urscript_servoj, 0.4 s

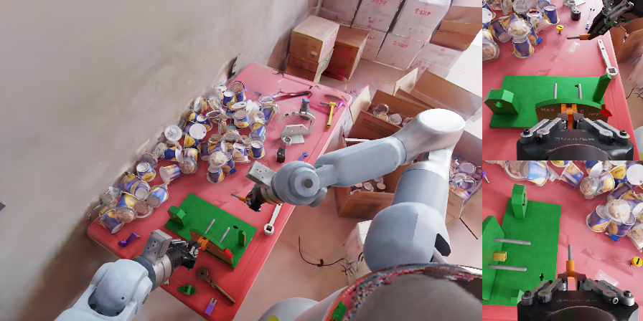R joints -24 5 -9 142 136 -42 75, 370 -287 158, 48 -8 -87, 14 -98 16, 12. L joints -49 -57 89 -109 -85 25 14, 404 -100 152, 5 -64 -76, -100 -8 0, 9. Camera 149 61 906, 34 -50 -80, -82 -57 0
servoj([-0.4148, 0.0948, -0.1521, 2.4738, 2.3728, -0.7293, 1.3075]) # right
rq_move(225) # right
servoj([-0.8629, -0.9964, 1.5580, -1.8955, -1.4895, 0.4420, 0.2493]) # left
rq_move(232) # left

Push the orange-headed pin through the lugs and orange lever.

servoj([0.7757, 0.6302, -1.3142, 2.5084, 2.6191, -0.1300, 1.5274]) # right
rq_move(255) # right
rq_move(255) # left
